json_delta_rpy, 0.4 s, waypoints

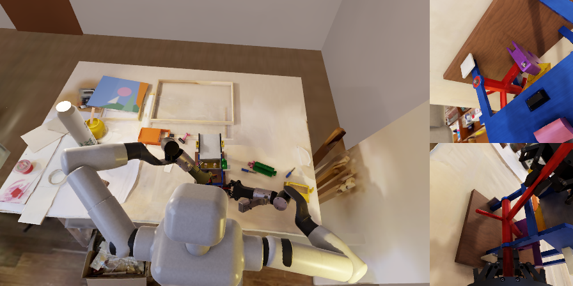R 320 -87 58, 30 90 -33, 66 5 75, 14. L 280 -16 136, -28 -64 -71, 70 -64 30, 11. Camera -195 -36 1152, 57 1 -82, 6 -100 3

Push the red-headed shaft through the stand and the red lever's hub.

{"right": {"position": {"x": 2.3, "y": 1.2, "z": 2.5}, "rotation": {"roll": -2.1, "pitch": 17.0, "yaw": -0.4}, "grip": 0.00}, "left": {"position": {"x": 0.0, "y": -0.1, "z": 0.0}, "rotation": {"roll": -0.1, "pitch": 0.0, "yaw": -0.1}, "grip": 0.00}}
